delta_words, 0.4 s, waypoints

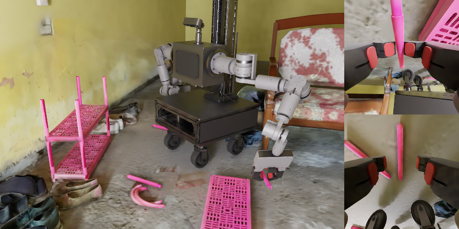R 71 946 2527, 2 100 0, 97 -2 24, 106. L 529 946 1515, 2 84 54, -100 0 4, 2. Camera 1042, 0 34 94, 100 0 0

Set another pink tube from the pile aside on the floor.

R left 2 down 2 near 2 tipaway 0 L right 62 down 18 away 8 tipnear 1 cw 7 tipleft 2 close 2
